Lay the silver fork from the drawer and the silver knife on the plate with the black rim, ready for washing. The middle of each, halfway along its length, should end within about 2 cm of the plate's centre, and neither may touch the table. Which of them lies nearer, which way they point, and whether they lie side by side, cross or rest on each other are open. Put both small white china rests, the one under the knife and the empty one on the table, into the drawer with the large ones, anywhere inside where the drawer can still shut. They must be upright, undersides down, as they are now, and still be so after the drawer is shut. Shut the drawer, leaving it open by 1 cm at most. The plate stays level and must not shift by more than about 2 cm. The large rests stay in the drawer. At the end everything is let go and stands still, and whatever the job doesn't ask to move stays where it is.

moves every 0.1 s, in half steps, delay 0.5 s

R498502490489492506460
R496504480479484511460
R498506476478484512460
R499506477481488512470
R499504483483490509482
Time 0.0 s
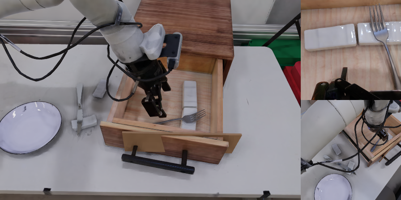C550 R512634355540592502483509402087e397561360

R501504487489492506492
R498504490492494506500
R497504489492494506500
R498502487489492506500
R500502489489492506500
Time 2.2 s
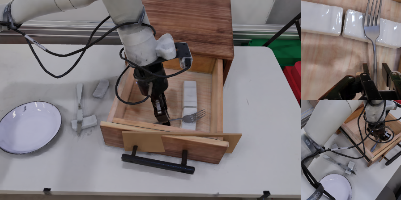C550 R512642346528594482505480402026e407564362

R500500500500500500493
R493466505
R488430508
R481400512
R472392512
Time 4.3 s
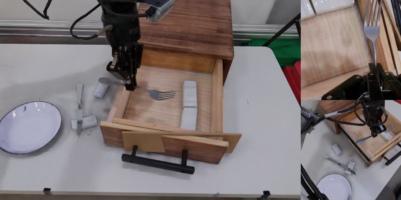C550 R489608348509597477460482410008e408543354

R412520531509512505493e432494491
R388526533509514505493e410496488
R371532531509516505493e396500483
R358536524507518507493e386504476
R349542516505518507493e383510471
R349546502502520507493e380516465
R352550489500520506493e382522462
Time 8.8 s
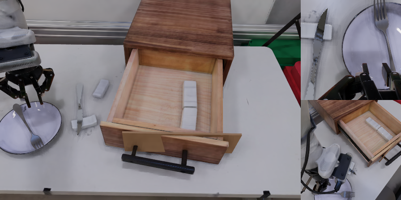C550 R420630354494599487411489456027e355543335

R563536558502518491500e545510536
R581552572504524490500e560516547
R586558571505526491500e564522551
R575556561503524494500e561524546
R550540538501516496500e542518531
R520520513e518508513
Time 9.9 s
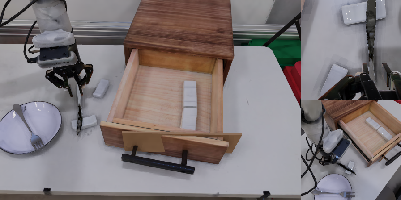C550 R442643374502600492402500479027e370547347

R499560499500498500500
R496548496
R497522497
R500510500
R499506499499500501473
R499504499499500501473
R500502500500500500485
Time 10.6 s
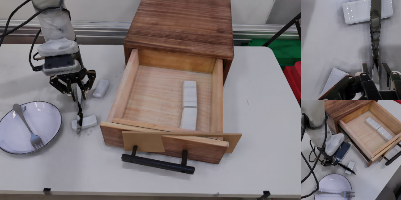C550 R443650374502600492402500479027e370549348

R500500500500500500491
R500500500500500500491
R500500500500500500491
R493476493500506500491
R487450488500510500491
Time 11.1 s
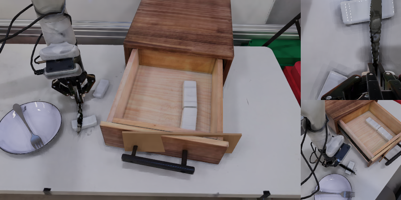C550 R443652374502600492402500478010e370550348

R475440480503522500491
R466444472504532498491
R457450464501536499491
R456452462501536499491
R456456462504534498491
R456458462504534498491
R459460465501532499491
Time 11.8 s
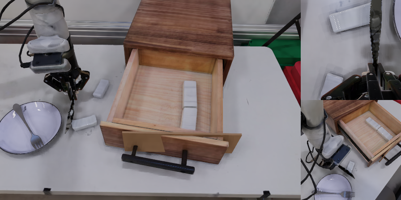C550 R439643370500600492400500491010e367548346

R465464467501530499491
R481480482501516499491
R494492495e490490488
Re497490492
hold
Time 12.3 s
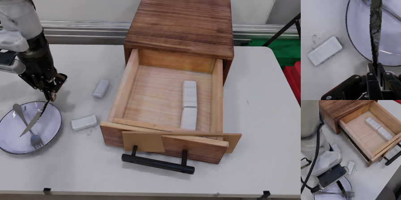C550 R428632360498600494403500525010e357546339

hold
hold
hold
R493510493500506500491e489510498
R475532480501522499491e470530494
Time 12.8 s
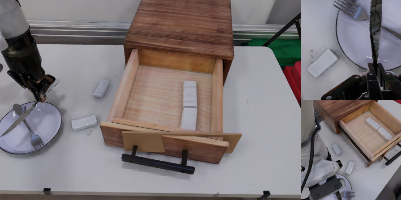C550 R424629357498600495406500534010e352546335

R462548468501532499491e453548489
R465542470501524499491e460544490
R484520485500510500491e480522495
R496506496
hold
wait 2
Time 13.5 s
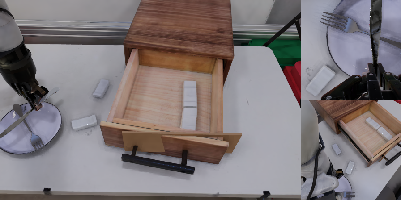C550 R419635353498600496413500549010e348550334

R500520500
R500538500
R499536499
R499526499
R499516499
R499512499
R499506499500500500515
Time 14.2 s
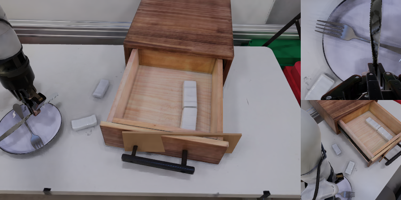C550 R418639352498600497414500551010e345553334

R499502499500500500515
R500500500500498500511
hold
hold
hold
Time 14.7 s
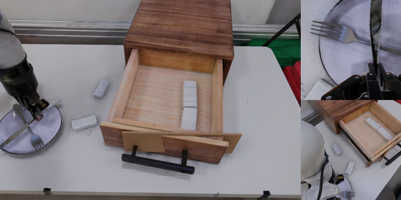C550 R418644352498600496414500551011e345556335

hold
R508474500500506500500
R518446501501512499500
R531444502501522499525e528454499
R537456501501530499525e533456503
R523476502503518500516
R509492502
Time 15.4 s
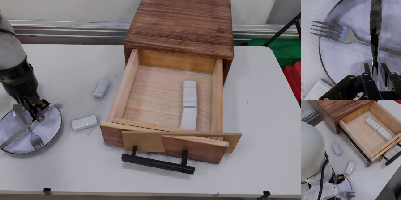C550 R418643351498600496414500551023e345555335

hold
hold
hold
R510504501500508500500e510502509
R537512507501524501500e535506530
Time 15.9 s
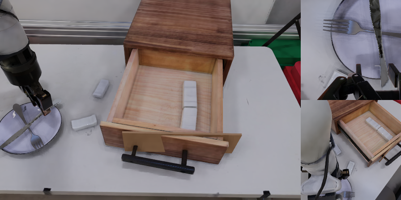C550 R424633352498600497424500565047e351548336

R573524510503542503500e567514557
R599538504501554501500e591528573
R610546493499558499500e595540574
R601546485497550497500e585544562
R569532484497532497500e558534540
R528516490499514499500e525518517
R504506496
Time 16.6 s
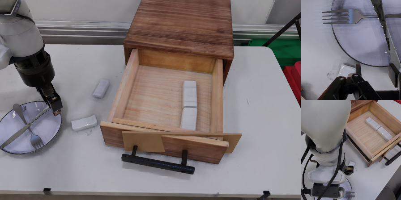C550 R434636354498600500439498580048e358550342

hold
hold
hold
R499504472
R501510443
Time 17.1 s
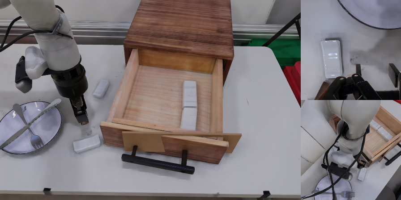C550 R452643352500600500466500594048e373557353

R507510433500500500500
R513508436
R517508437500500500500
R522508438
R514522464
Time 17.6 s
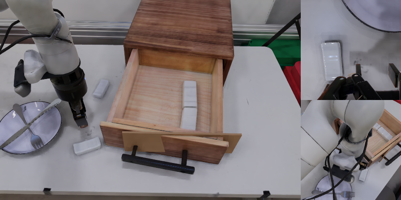C550 R451644348500600500465500594048e374557353

R505536488
R499530499
R499518499
R500508500500498500460
R500504500500498500460
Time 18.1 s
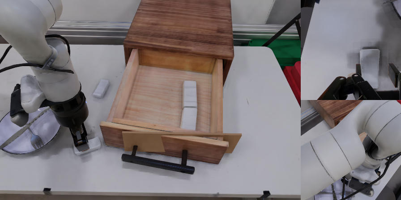C550 R455647332500600500464500593048e378554353

R500500500500500500465
R500500500500500500469
R500500500500500500469
R500500500500500500469
R487470493
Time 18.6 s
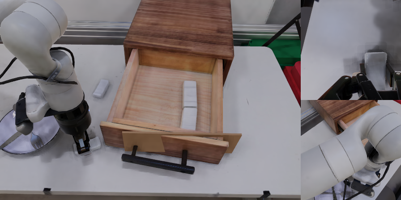C550 R455652331500600500464500593034e380555355

R474440490
R484422496
R497420503
R506410505
R509400505
R520400516
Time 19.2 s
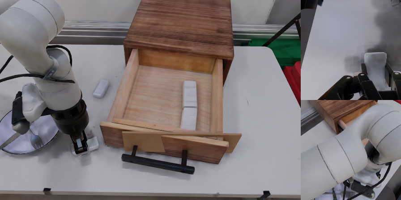C550 R453648330500600499464500593032e379554353

R532404524
R545414534e544440478
R554422539e554438477
R553430540
R550436535
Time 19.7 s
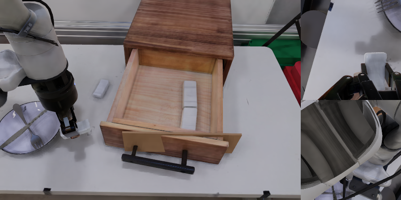C550 R453626331500600499464501593032e378543348

R529466519
R510490504e512480487
Re500484489
hold
hold
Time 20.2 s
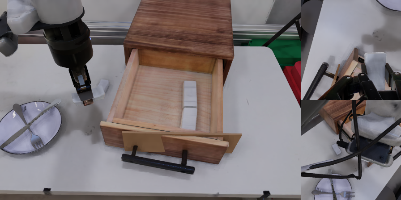C550 R465606341501600499464501593032e387532344

hold
hold
R512504508e513502504
R544516532501492499490e539512517
R580536563501484499490e571528532
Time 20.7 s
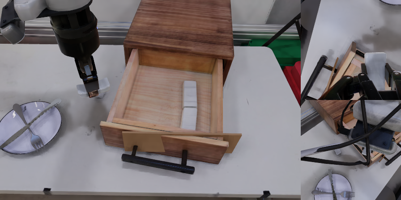C550 R467603342500600500464500593032e392529343

R611560583501480499490e601544544
R626582594501478499490e619560547
R627600592500478500490e628574544
R617612583501478501490e623582537
R599612567502480504490e611582527
R574598546502484504490e590570518
R546566524500490503490e556546508
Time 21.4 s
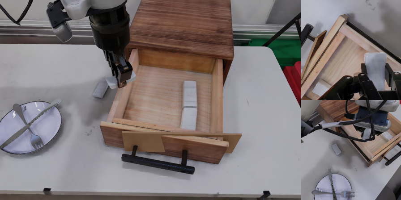C550 R484610357503600502452499588032e406535348

R520530505e524520503
R506506500
hold
hold
hold
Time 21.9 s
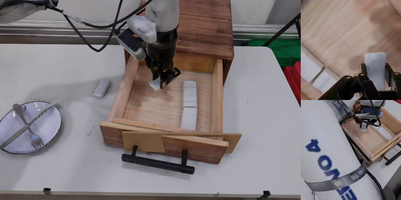C550 R508634376501600505437497577032e431551356

R497522500
R497542500
R497542500
R497528500
R499516501
R499512501
R499506501500500500514
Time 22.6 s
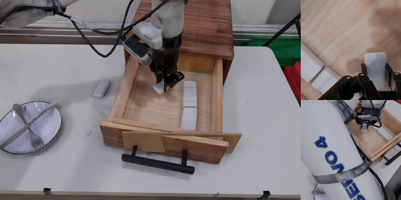C550 R510638376501600505436497577032e433554356

R499504499500500500512
R499502499500500500510
hold
hold
hold
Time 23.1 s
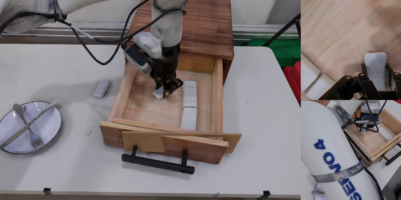C550 R510644377501600504436497577032e432558358

hold
R499468501500500500506
R499436499500500500506
R487408502500498500500
R472402504500494500500
R447410514501486499500e460436479
R431422518500480497500e441438481
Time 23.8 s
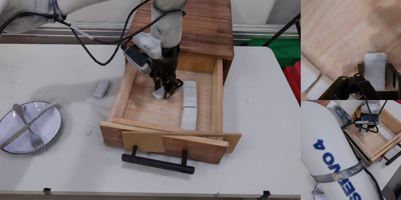C550 R510643376501600504436497577044e432557357

R416430523499478499500
R413434523499478499500
R413436523499478499500
R413436523500478500500e438454476
R420442522500480500500e442450471
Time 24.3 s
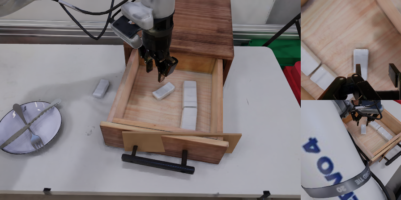C550 R502624377500600504432498573048e428546353

R426442519501482499500
R458464510500490497500
R486486503
hold
hold
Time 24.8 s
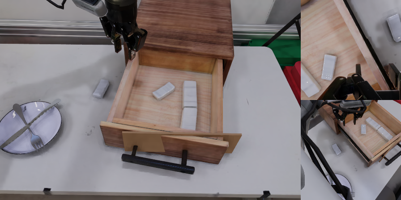C550 R481608383499600502419498559048e413536350

hold
R497510503500498500500e497504503
R486540512501490501500e482518511
R473578521501482501500e463536520
R460610523499476501500e446550526
R451628518497474500500e435558527
R448632506496474499500e430562523
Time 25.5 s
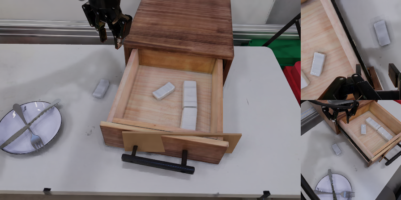C550 R473603385500600502415499553048e407533348

R449622496496476499500e434558518
R459598492496480499500e445548512
R473562491496488499500e465530506
R487526496e485512502
R497506500
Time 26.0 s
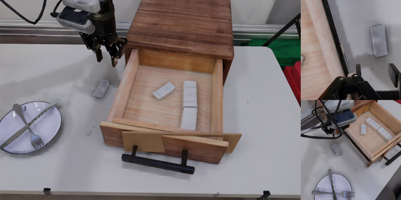C550 R466626388499600502407499537048e397542352

hold
hold
hold
R497530500
R496560499
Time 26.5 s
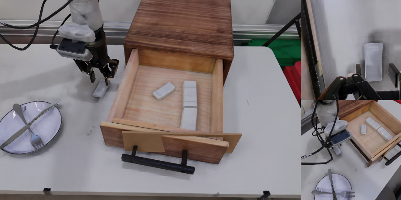C550 R459643387500600500403500526048e388551355

R493548499
R494522500
R499508501
R500506500500500500460
R499502501500500500460
R499500501501500501465
R499500501501500501470
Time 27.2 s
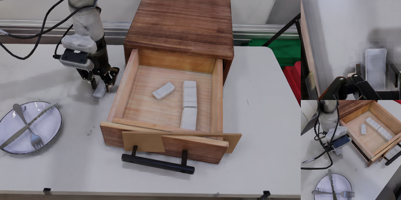C550 R459651387500600499403500526048e387554356

R499500501500500500470
R500500500500500500470
R500464500
R500428500
R517398494
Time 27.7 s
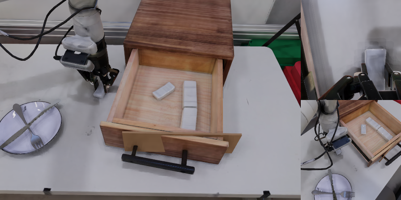C550 R459652387500600500403500526031e387554356

R529390486504498498490
R547394473504496498490
R557402465504496498490
R563408461506498500490
R565408459506498500490
R562414459506498500490
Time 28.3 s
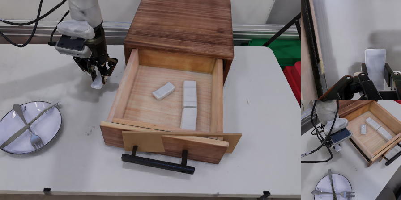C550 R460638386500600499403500525031e389548354

R558420464506498500490e554436460
R533454479e533456470
R513480495
hold
hold
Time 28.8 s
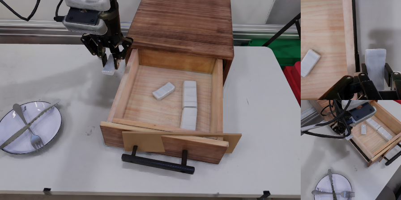C550 R474614377501600502402500520031e400534348

hold
hold
R506508497e504504504
R521528489500500503490e519518515
R543556477e539536528
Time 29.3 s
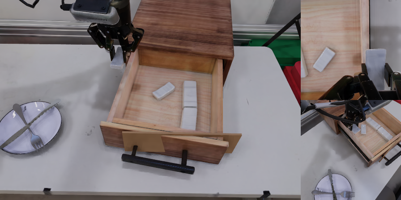C550 R479606373501600504402500520031e407528344

R561580464500502506490e555554537
R573594453e568568541
R583598443e574576541
R581592439499504499490e569580537
R573580439497504497490e559574530
R557562447496502496490e546562521
R535538465e529540513
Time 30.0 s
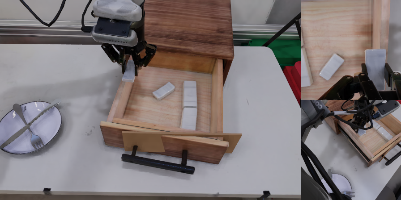C550 R489618368499600506402498518031e414535349

R515516484e512518505
R504504496
hold
hold
hold
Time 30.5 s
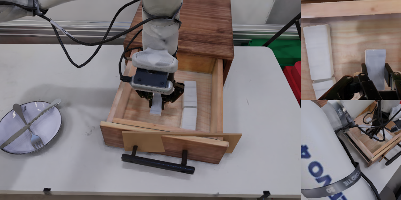C550 R506636355500600504402500519031e428551356

R500522500
R499542499
R499542499
R497528500
R499516501
R499510501
R499504501500500500514
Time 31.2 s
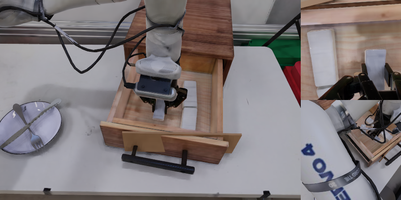C550 R507640354501600504402500520031e429554357

R499502501500500500513
R499502501500500500511
hold
hold
hold
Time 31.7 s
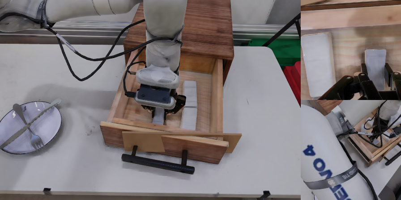C550 R507645354501600504402500520031e429557358

hold
R500466494
R500432489
R501408466
R499406448e500420465
R499412431e500416459
R498418425
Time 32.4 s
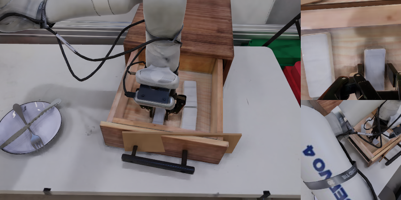C550 R507645354500600504402500520043e429556358

R497422418
R497424418
R497428424e501426449
R497434429e499426445
R498460460
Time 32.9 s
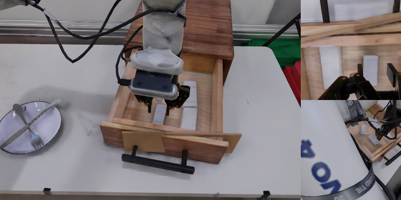C550 R506624342500600503402500519043e429541351

R501484487
hold
hold
R500506497e501502501
R500522489e509512508
